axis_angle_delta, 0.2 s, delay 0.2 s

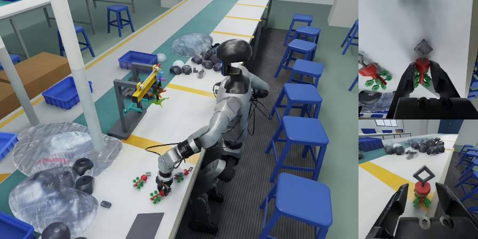R 89 -384 56, 41 -87 -26, -90 -43 0, 53. L 200 405 18, 9 15 -99, -84 54 1, 25. Camera -34 966 893, 22 -75 -63, -96 -28 0

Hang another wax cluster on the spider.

right position: 0.0 0.0 0.2; rotation: 0.48 -0.86 0.18 0.3; gripper: 1.1
left gripper: 0.0
